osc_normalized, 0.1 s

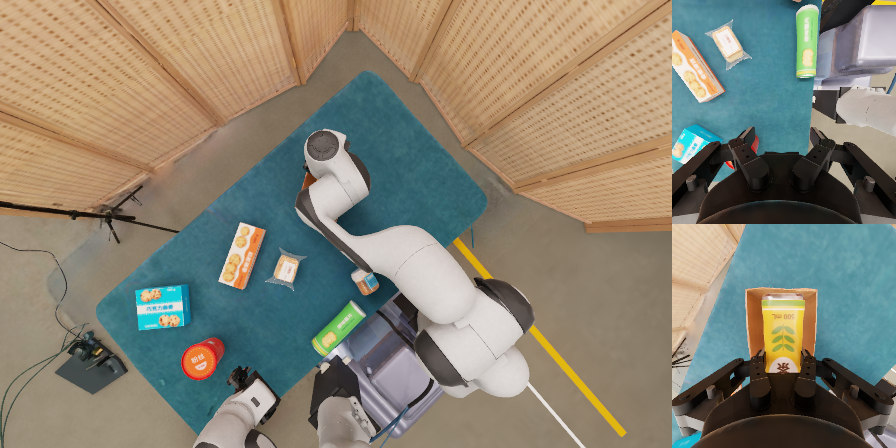R 627 -298 206, 0 0 -100, -87 -50 0, 46. L 324 240 297, -3 -1 -100, -100 1 3, 85. Camera 468 -185 1191, 3 -3 -100, -68 -73 0

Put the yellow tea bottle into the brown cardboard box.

[-0.001, -0.001, -0.119, 0.000, 0.000, 0.000, 0.18, 0.000, 0.000, 0.000, 0.000, 0.000, 0.000, -1.00]
